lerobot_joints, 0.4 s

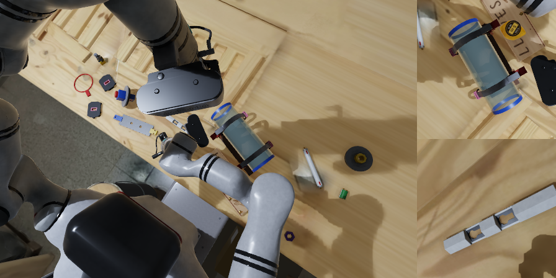R joints 87 112 -145 -76 -105 -53 301, 217 173 19, -3 44 -90, -50 -78 -37, 26. L joints -121 -66 142 42 68 109 -90, 369 57 361, 17 -4 -98, -63 77 -14, 40. Camera 228 -95 763, 11 19 -97, 54 -84 -10
{"right_j1.pos": 87.2, "right_j2.pos": 112.3, "right_j3.pos": -145.4, "right_j4.pos": -76.2, "right_j5.pos": -104.8, "right_j6.pos": -52.9, "right_j7.pos": 301.4, "right_grip.pos": 40, "left_j1.pos": -120.7, "left_j2.pos": -65.6, "left_j3.pos": 141.9, "left_j4.pos": 42.4, "left_j5.pos": 67.6, "left_j6.pos": 108.5, "left_j7.pos": -89.9, "left_grip.pos": 63}

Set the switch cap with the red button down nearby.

{"right_j1.pos": 87.3, "right_j2.pos": 110.6, "right_j3.pos": -145.0, "right_j4.pos": -78.2, "right_j5.pos": -104.2, "right_j6.pos": -53.9, "right_j7.pos": 302.1, "right_grip.pos": 43, "left_j1.pos": -109.3, "left_j2.pos": -54.9, "left_j3.pos": 140.6, "left_j4.pos": 64.1, "left_j5.pos": 63.8, "left_j6.pos": 102.4, "left_j7.pos": -104.9, "left_grip.pos": 70}
